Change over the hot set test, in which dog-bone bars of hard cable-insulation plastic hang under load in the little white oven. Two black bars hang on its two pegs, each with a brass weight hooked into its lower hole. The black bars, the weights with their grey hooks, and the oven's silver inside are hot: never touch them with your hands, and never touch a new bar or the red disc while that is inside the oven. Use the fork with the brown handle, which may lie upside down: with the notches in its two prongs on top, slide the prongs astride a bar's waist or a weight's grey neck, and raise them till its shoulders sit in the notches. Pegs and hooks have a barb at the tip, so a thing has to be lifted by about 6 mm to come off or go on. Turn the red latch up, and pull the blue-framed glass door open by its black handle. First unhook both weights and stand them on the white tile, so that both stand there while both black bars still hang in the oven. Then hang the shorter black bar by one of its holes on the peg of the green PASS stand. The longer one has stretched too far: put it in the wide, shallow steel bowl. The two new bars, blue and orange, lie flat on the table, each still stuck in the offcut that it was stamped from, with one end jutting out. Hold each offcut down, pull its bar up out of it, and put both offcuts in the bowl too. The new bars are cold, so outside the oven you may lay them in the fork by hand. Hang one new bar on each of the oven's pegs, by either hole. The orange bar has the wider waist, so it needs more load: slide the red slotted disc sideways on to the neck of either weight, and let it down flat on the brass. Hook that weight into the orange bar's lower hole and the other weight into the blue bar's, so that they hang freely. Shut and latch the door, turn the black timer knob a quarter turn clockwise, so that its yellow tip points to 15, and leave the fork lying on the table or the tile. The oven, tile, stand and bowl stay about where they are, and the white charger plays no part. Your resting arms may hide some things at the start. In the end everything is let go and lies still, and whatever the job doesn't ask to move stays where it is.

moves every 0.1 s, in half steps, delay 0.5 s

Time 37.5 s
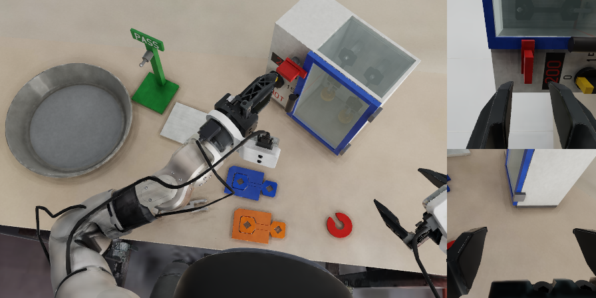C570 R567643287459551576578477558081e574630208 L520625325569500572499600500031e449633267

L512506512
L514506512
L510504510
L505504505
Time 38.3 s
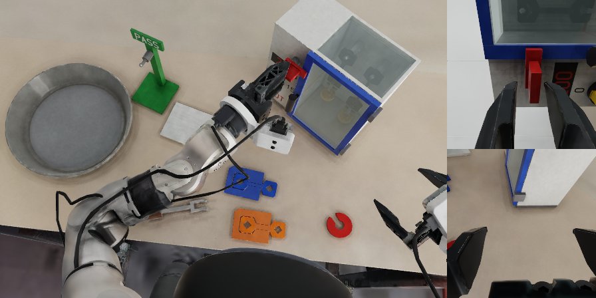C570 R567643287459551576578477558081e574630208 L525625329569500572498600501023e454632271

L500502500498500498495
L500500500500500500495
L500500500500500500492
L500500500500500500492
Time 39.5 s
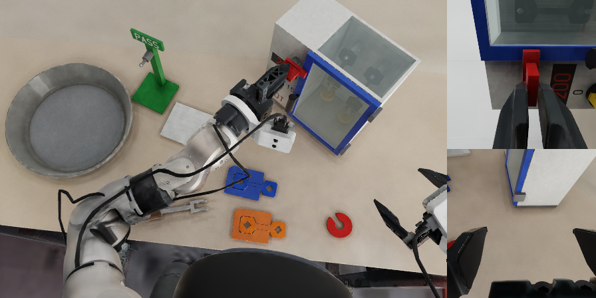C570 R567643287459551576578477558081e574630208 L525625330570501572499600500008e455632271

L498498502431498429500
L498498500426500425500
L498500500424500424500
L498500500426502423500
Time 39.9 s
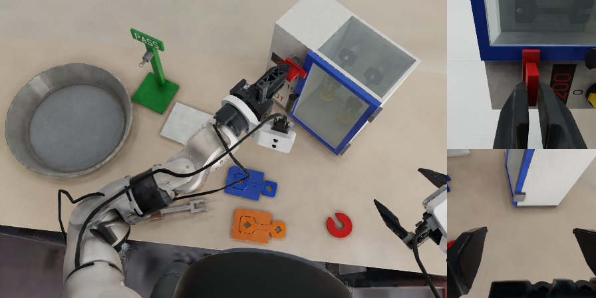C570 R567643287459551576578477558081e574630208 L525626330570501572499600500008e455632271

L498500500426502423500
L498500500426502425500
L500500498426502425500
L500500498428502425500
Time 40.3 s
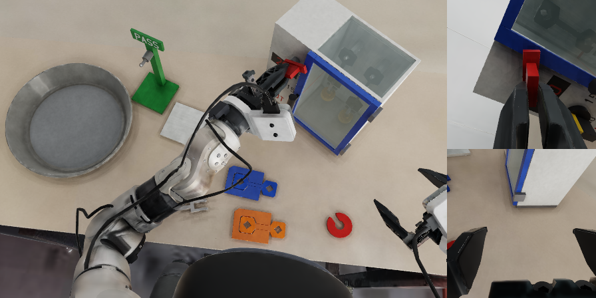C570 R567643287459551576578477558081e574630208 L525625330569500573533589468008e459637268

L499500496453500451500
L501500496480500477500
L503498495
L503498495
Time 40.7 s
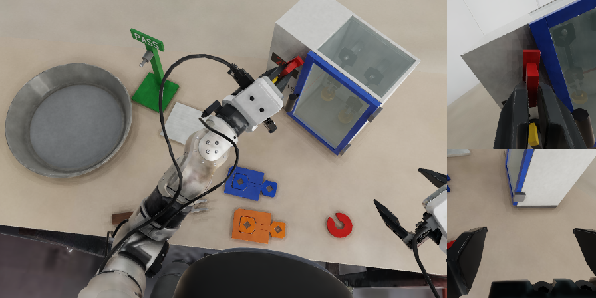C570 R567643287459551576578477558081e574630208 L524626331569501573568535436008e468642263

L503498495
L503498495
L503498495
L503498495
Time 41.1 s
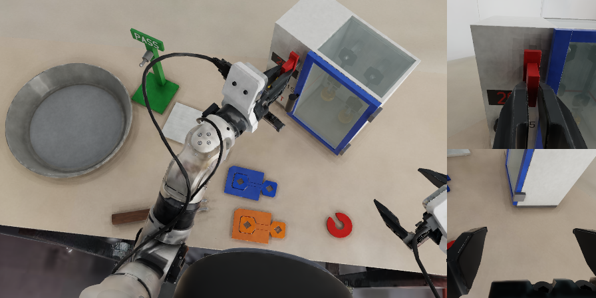C570 R567643287459551576578477558081e574630208 L524626331568501573573498432008e474644261

L503498495500502500514
L503498495500502500505
L507500493
L510500490
L509500492
L505502495
L504502497
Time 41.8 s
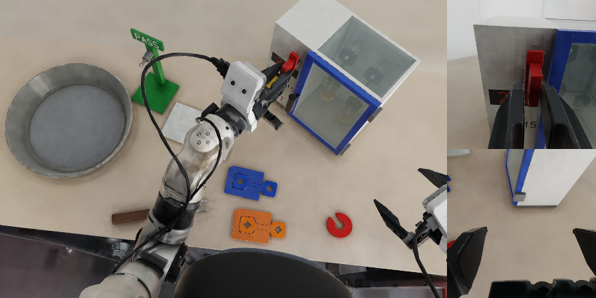C570 R567643287459551576578477558081e574630208 L523626331568501574574498432015e474644261

L499502496500502500509
L497502494500500500509
L478504475498502502506
L460504458499504504500
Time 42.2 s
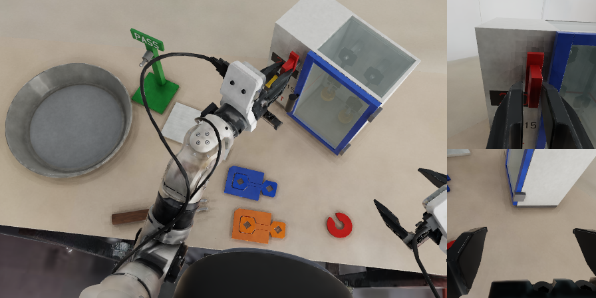C570 R567643287459551576578477558081e574630208 L524625331568501573573498432014e474644261

L434526434491516520505
L416544425485526533505
L400560416479534542507
L395564410474536541505
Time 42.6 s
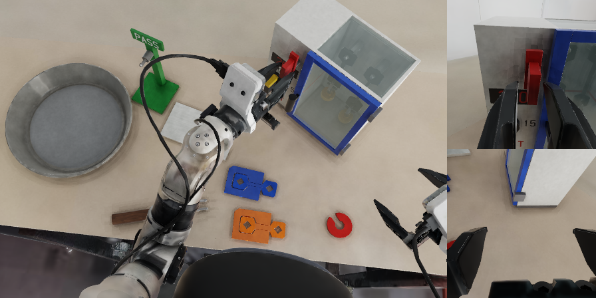C570 R567643287459551576578477558081e574630208 L523626330568501573573498432022e472644260

L387562410474532541507
L384558412476530541505
L380550415478530540507
L377542420480532540505
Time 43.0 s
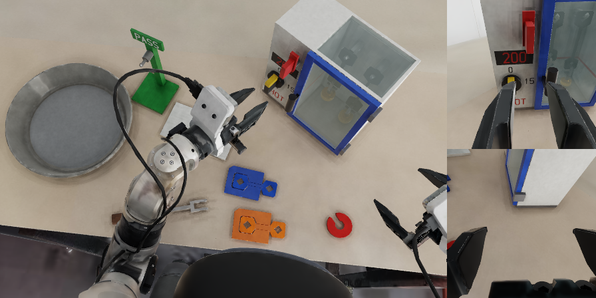C570 R567643287459551576578477558081e574630208 L511632319574516565565505424027e460645255

L378534425482530540506
L380528429485528541500
L400516448492522536500
L419508463495518531500
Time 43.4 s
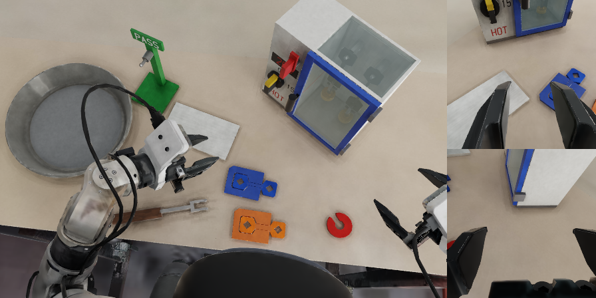C570 R567643287459551576578477558081e574630208 L492646302577547543546505411035e440638246

L440502482498512523500
L451502488499506518500
L465500498502500512500e490474491
L474498504501498508500e493478493
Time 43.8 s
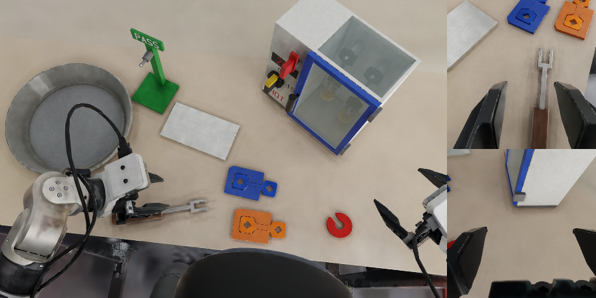C570 R567643287459551576578477558081e574630208 L475653287572566520527500404041e428627236

L483494509
L488494510502494502500
L487496508502494502500
L487496508502494502500
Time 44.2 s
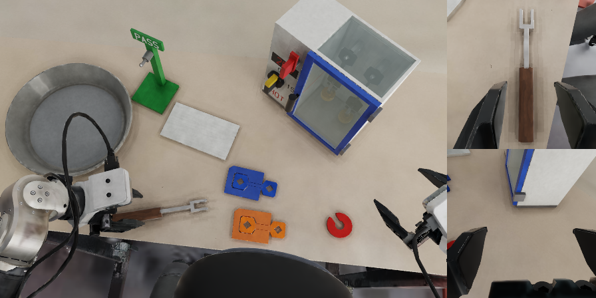C570 R567643287459551576578477558081e574630208 L466655280564577509515499401041e426621232

L489496508
L494498503
hold
hold
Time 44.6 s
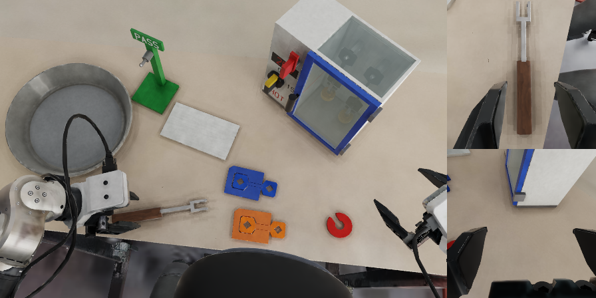C570 R567643287459551576578477558081e574630208 L464655279562578508514499401041e425619232

hold
hold
L506518501
L510532500500502500500
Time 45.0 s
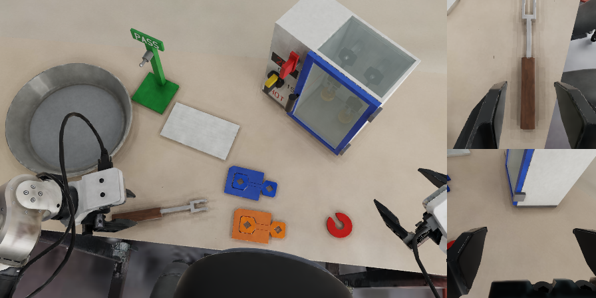C570 R567643287459551576578477558081e574630208 L463655280562578510517499401041e425619231

L512534498
L506532497
L504530499
L504528499500502502500
L504520499
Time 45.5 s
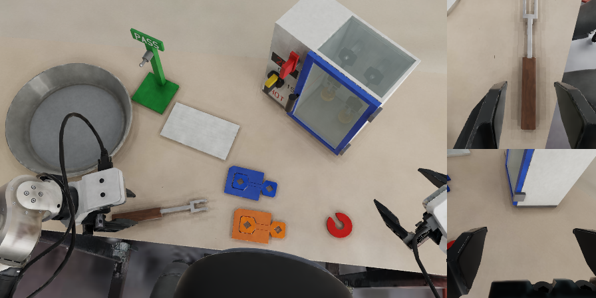C570 R567643287459551576578477558081e574630208 L464656281562578510517500401041e425619231

L502518500
L500518500
L500520500
L502520500
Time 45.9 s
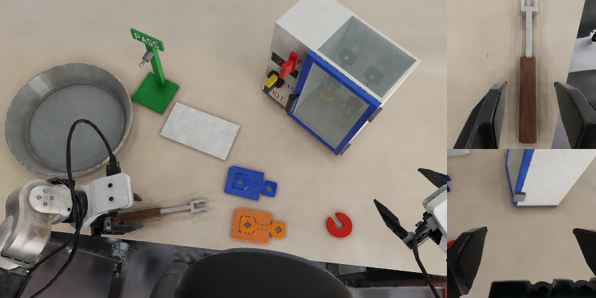C570 R567643287459551576578477558081e574630208 L465661280562578510516499401041e426621231

L502516500
L502510500
L502506500
hold
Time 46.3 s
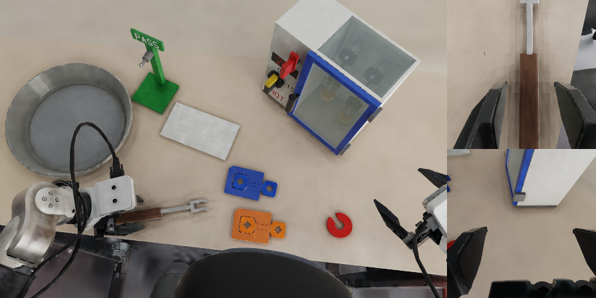C570 R567643287459551576578477558081e574630208 L465663280562578509516499401041e426622231

hold
L502502500500502500460
L502502500500502500460
L500500500500500500473
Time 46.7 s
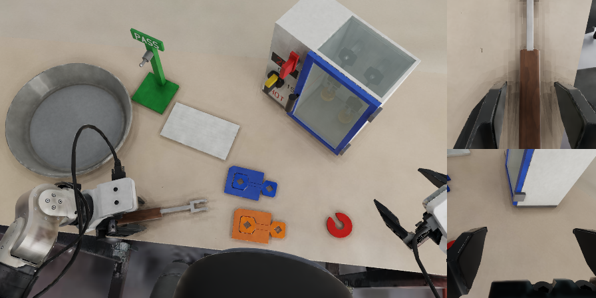C570 R567643287459551576578477558081e574630208 L465666280562578509516499401041e426623231

L500500500500500500483
L500500498500500500483
L500500498500500500483
hold
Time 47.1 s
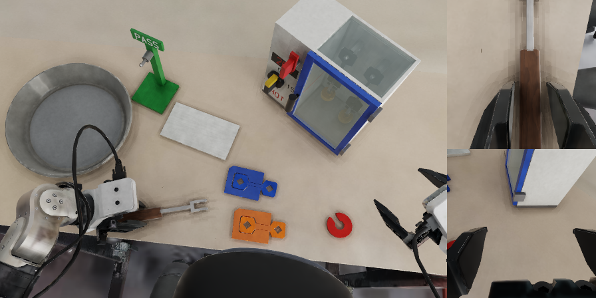C570 R567643287459551576578477558081e574630208 L465666280562578509515500401022e426623231

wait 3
R487484504500492498500 L500482500
R475466506497486496500 L500462500
R443442512497470494492 L502438489509500494490
R419428514495462495492 L506426477516498489490
R393436512495452493488 L514412477522500486490
R377454507493448493492 L520402486526502485490
R367478502492442491488 L525402502519502491490
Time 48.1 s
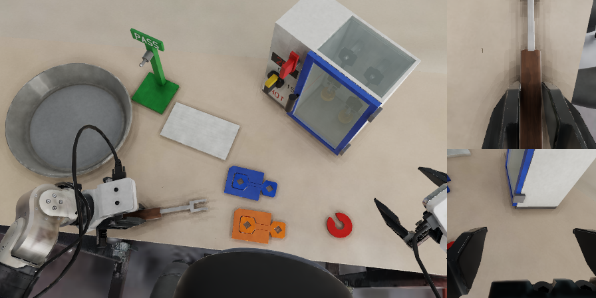C570 R566642287458551575577476559081e575629210 L465665280561579510516500401017e426623230

R360492499494438489492 L526406512511502494490e482462527
R366506498494436487489 L529412526504500501490e476444559
R372512499493436485493 L531416537502496502490
R387512503493438485491 L528426546507486507490
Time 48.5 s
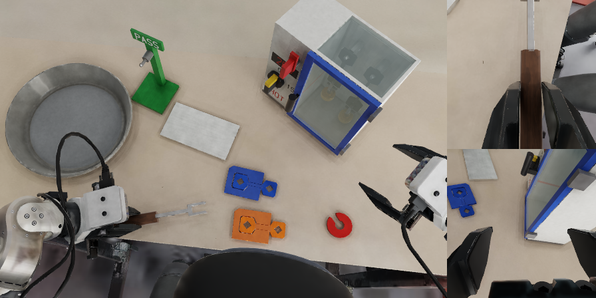C570 R552628291444553564559471575069e580622220 L466653276565574516517506402018e426620225

R396508508495438485494 L524440549510478510490
R414502509497442484493 L517466540516472513490
R427498510500446486500 L511484531521470515490
R449496511500460488500 L503500520518472511490
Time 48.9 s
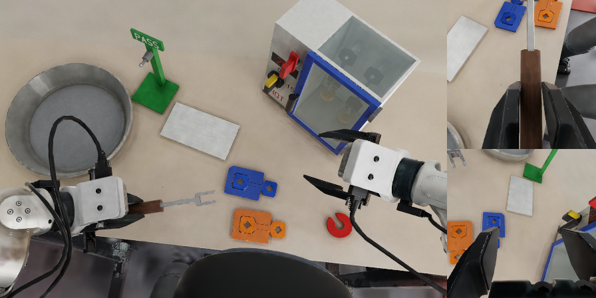C570 R527623291427557539523467591055e580618238 L470637279566572520514514402018e424614229

R463494510501470492500 L500504512516478509490
R483496507501486494500 L497504507509486505490
R493496505502494498500 L497498505504492501490
R498496502 L497494507
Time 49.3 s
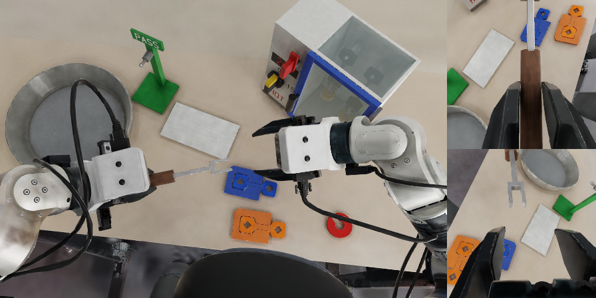C570 R508622292423563509484466593045e571614256 L475628286557575533522525406018e423605241

R498494502 L497492509
R496494501 L499492508
R496494501 L499492508
R498494502 L499494506
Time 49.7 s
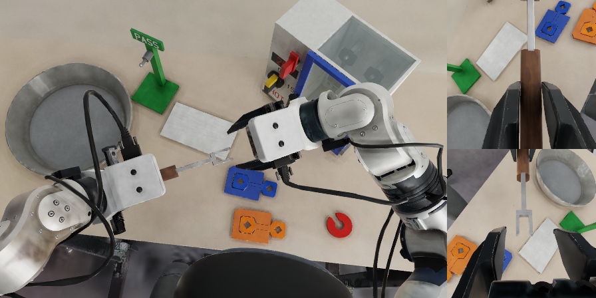C570 R502622293425566497468468589044e564612263 L476629287549575544530533411018e423603243

R500496502 L499498504
hold
hold
hold
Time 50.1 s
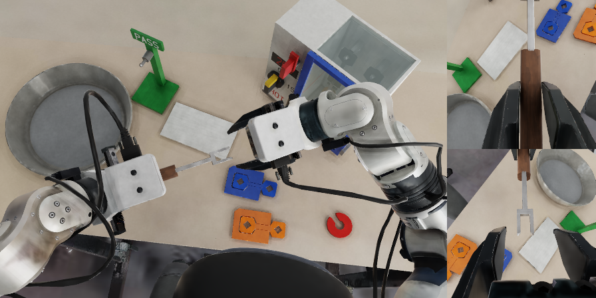C570 R502622293425566497467467589044e564612263 L476629287548575545531534411018e423603243

R488508500503500504500
R480520499505500507500
R482518499505500505500
R484518499505500503500
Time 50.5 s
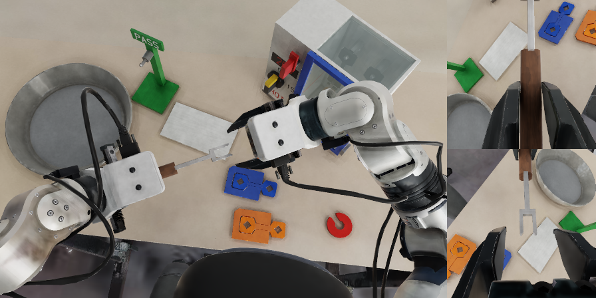C570 R502621293425566497467467588044e563612263 L475628288549574546532534411018e423602243

R482518499505500503500
R481520497
R487514498
R490512500
R490512500
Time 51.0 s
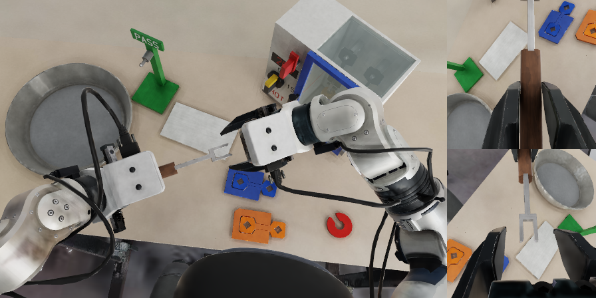C570 R500623293423564498468464588044e563614263 L475628288548574546532534411018e423602243

R488514500
R488516500
R488516500
R492512499
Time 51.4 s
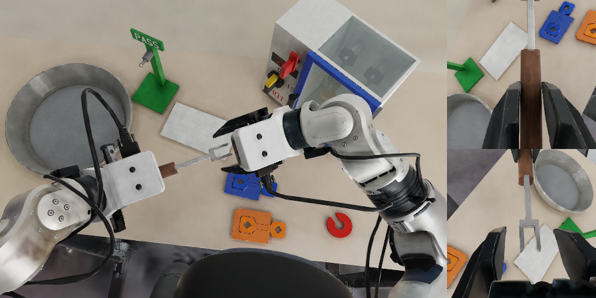C570 R497626293422563499468462587044e562616263 L475628288548574546532534412018e423602243

R498508500
R500504500
hold
hold
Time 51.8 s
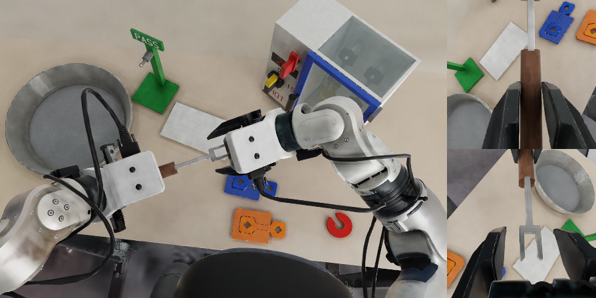C570 R495627293422563499468462587044e561616263 L475628288548574546532534412018e423602243

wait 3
R500502500500500502460
R500502500500500502460
R500500500502498500471
R500498500502498500482
R500498500500498500482
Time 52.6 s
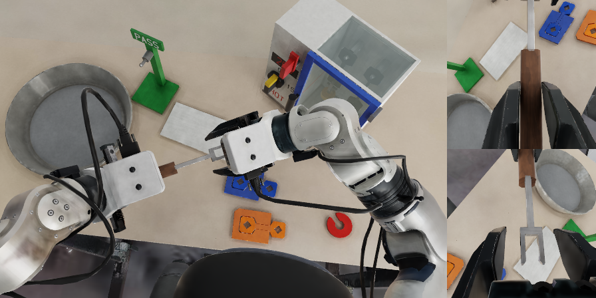C570 R494628293422563499469462587044e560617263 L475628288548574546532534412018e423602243

R500498498500498500482
hold
hold
hold
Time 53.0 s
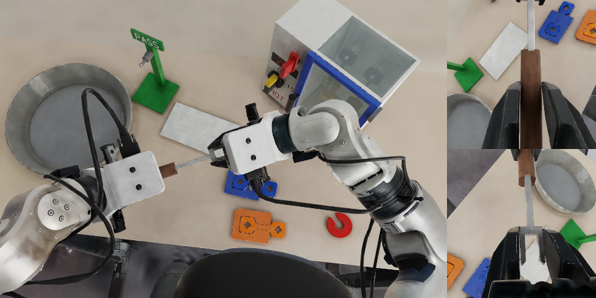C570 R494629293422563499469462587019e560617263 L475628288549574546532534411018e423602243

hold
L500500500500500500540
L500500500500500500540
L500500500500500500537
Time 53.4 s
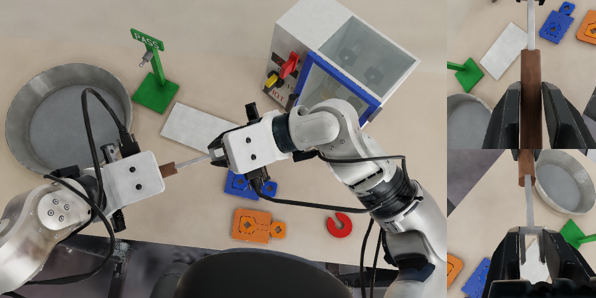C570 R494629293422563499469462587019e560617263 L475628288548574546532534412018e423602243

L500500500500500500517
hold
hold
hold
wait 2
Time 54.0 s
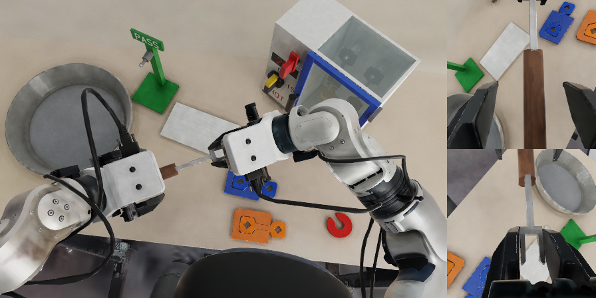C570 R494629293423563499468462587019e560617263 L475628288548574546532534412059e423602243

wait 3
R500500500515502506490 L500500500488500490500
R500500500530502511490 L500500500474500480500
R500500500543500515490 L500502500467500473500
R500498500547500516490 L500502498465500472500
R500498500547500516490 L502502498465500472500
R500496498547500514490 L502502498462500470500
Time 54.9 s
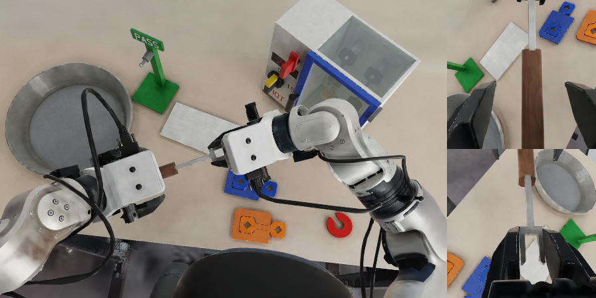C570 R494629293422563499468462587019e560617263 L475628288548574546532534412061e423602243

R498496498547500514490 L502502498462500470500
R500498498547500514490 L502502498463500472500
R500500498545500517490 L502502498465500472500
R500500498545500517490 L505500495462500470500
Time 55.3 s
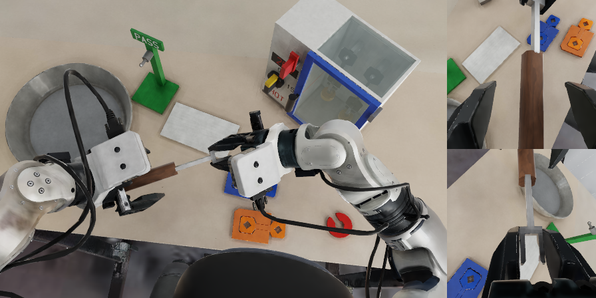C570 R494629293417555512473443578019e563622258 L475628288558574534535515408061e423603243

R497498496547498514490 L507498495464502468500
R499500496545500515490 L507496495464502468500
R499502496545500515490 L507494495464498468500
R497504496543500515490 L507494495462494470500
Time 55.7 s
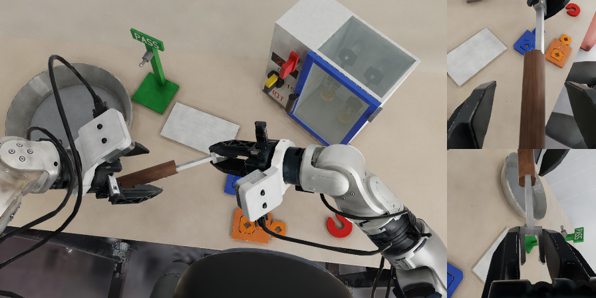C570 R494629294413542527481422559019e566627253 L475628289570568521538490408061e423602243

R497504494545498515490 L509494494462492470500
R497506494543498515490 L507494495460490470500
R499506494543498515490 L507494495460490468500
R497506494543500515490 L505496495460488470500
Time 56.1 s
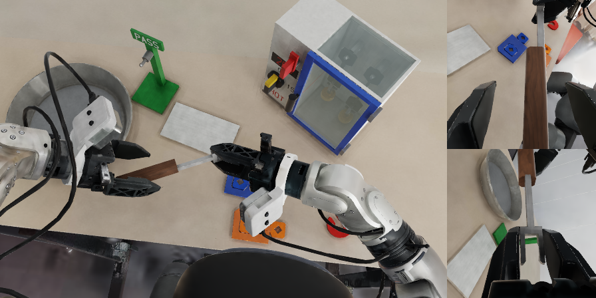C570 R494629294410521538491406533019e567632247 L474629289581558507534462414061e424600246

R497508494543500515490 L505500493456488471500
R497508494541500515490 L505502491455488471500
R499510494541500515490 L505496493458490471500
R499510492541500515490 L505494493459490473500
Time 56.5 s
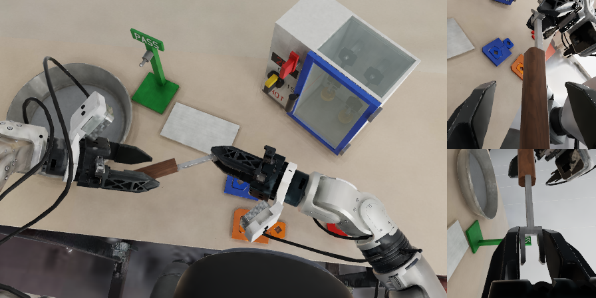C570 R494629294409501541501400506019e565635244 L475629289589546500531440426061e425597248

R497512492526498508490 L505490495461490472500
R497512492511498502490 L506488497460490470500
R495508493 L506488497476494478500
R495504493 L506488497490498488500
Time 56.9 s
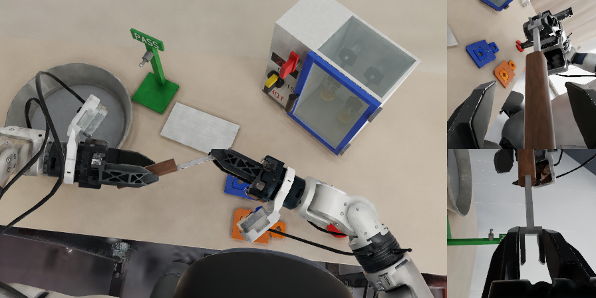C570 R494629294410483540510402482019e563638243 L475630289594533499526423441061e425600250

R495504493 L506486497499500492500
R495504493 L506486497499502494500
R497502494 L504486499
R497502494 L506486499
